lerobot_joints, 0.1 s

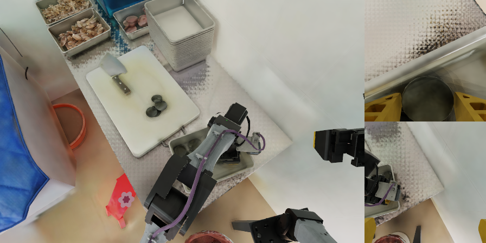R joints -21 58 98 -90 -5 -11, 176 -279 357, 63 -14 -76, -15 -99 5, 93. L joints -47 127 94 -45 20 58, 275 -152 18, -12 -38 -92, -96 29 0, 44. Camera 93 85 750, 43 -10 -90, -22 -97 0
{"right_j1.pos": -20.7, "right_j2.pos": 58.2, "right_j3.pos": 97.8, "right_j4.pos": -89.7, "right_j5.pos": -5.3, "right_j6.pos": -11.0, "right_grip.pos": 100, "left_j1.pos": -47.3, "left_j2.pos": 127.2, "left_j3.pos": 94.3, "left_j4.pos": -44.6, "left_j5.pos": 20.4, "left_j6.pos": 57.6, "left_grip.pos": 48}

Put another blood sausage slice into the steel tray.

{"right_j1.pos": -20.7, "right_j2.pos": 58.2, "right_j3.pos": 97.8, "right_j4.pos": -89.7, "right_j5.pos": -5.3, "right_j6.pos": -11.0, "right_grip.pos": 100, "left_j1.pos": -47.3, "left_j2.pos": 127.2, "left_j3.pos": 94.3, "left_j4.pos": -44.6, "left_j5.pos": 20.4, "left_j6.pos": 57.6, "left_grip.pos": 63}
